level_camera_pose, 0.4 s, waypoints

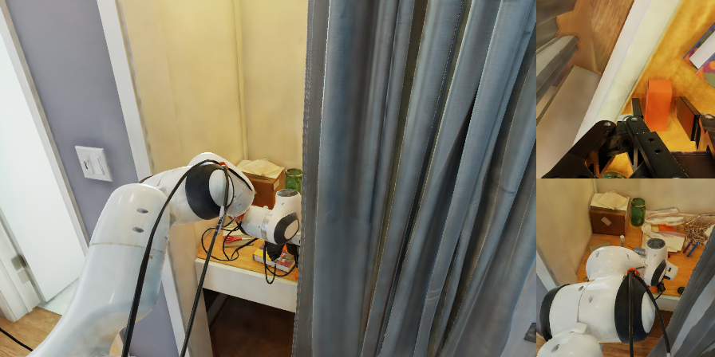R 110 777 815, 17 98 1, -8 1 100, 37. Camera 793, -1 43 90, 100 2 0
R527694454517598501492501600037

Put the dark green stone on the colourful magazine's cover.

R527688454517598500492501600040
